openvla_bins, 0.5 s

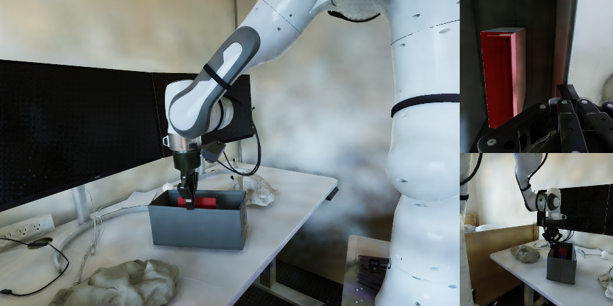R -114 151 722, 4 97 24, -13 24 -96, 4. Camera 458, -4 -97 -24

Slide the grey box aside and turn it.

112 125 141 126 81 116 0
